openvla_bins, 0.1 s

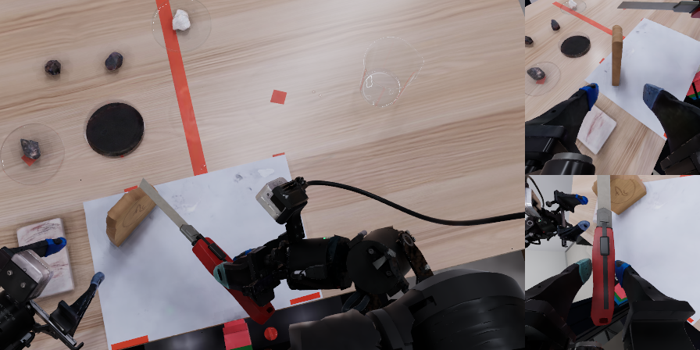R -42 113 786, -84 13 53, 50 -20 84, 30. L -230 107 829, 56 -50 66, 76 63 -16, 59. Camera 912, 0 -25 -97

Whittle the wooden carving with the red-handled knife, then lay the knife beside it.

131 127 133 138 137 124 0 127 129 127 128 128 128 162
